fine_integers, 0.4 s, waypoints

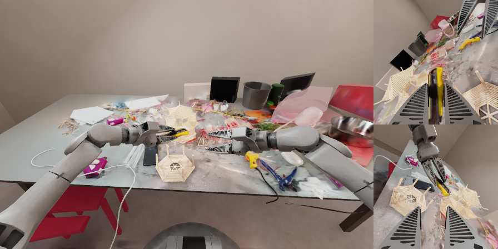R 406 -70 182, 49 76 -44, 80 -18 57, 60. L 487 101 166, 60 -68 -41, -75 -31 -59, 37. Base. Camera -118 24 612, 84 1 -54, 2 -100 0
40644,-7020,18206,-16807,-18917,-15657,5969,48750,10127,16577,18374,-18001,16625,3735,0,0,0

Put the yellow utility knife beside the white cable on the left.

36204,-3994,15145,-20651,-14767,-14761,5410,51594,20918,15326,22913,-12691,17019,2646,-15,13,3
